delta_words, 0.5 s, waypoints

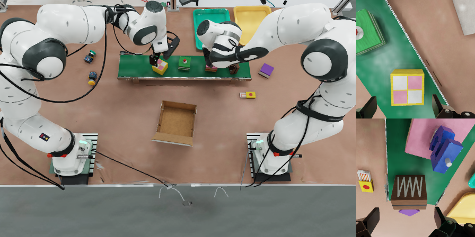R 313 961 667, 57 82 10, -17 0 98, 87. L -86 963 672, 0 100 -1, -50 -1 -87, 86. Camera 1124, 1 95 33, 100 -1 0

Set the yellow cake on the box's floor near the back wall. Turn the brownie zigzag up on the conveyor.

R right 8 down 22 away 2 tipaway 0 open 1 L right 2 down 26 near 2 tipaway 0 open 1
